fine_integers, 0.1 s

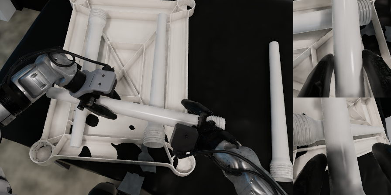R 318 -39 136, 49 68 -54, 69 8 72, 60. L 293 122 124, 4 -66 -75, -99 -13 6, 32. Camera 89 -38 714, 39 15 -91, 35 -94 0
31843,-3923,13639,14985,22781,14786,5967,29275,12177,12382,19260,-16503,6689,3240

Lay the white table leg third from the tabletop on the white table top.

31748,-4117,13325,15099,22905,14548,6290,29442,11861,12959,19007,-16526,6923,0
